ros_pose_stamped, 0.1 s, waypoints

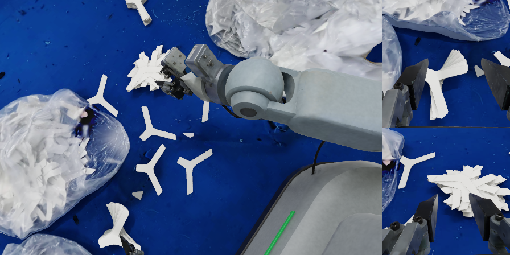R 471 -168 170, 72 6 -69, 9 -100 1, 36. L 302 213 190, 74 -9 -67, -7 -100 6, 57. Camera 250 -1 758, 13 -17 -98, -81 -59 0
right_pose: {position: {x: 0.4708, y: -0.1681, z: 0.1696}, orientation: {x: -0.918, y: -0.043, z: -0.395, w: 0.014}}
right_gripper: {position: 0.0364}
left_pose: {position: {x: 0.3019, y: 0.2130, z: 0.1905}, orientation: {x: 0.913, y: -0.019, z: 0.407, w: 0.040}}
left_gripper: {position: 0.0572}

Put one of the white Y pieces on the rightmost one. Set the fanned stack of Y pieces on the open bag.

right_pose: {position: {x: 0.4881, y: -0.1524, z: 0.1585}, orientation: {x: -0.910, y: -0.051, z: -0.410, w: 0.017}}
right_gripper: {position: 0.0353}
left_pose: {position: {x: 0.3042, y: 0.2164, z: 0.1814}, orientation: {x: 0.913, y: -0.016, z: 0.405, w: 0.040}}
left_gripper: {position: 0.0564}
